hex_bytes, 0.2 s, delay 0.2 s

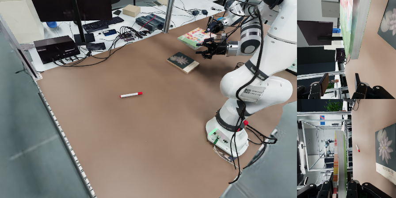R 479 569 1160, -77 9 -64, 8 100 4, 24. L 363 556 921, -92 26 28, 25 97 -7, 51. Camera 773, 6 76 65, 100 -8 0

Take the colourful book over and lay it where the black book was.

7AA81A69880781E804FF171C7DF8F371F6887726C9
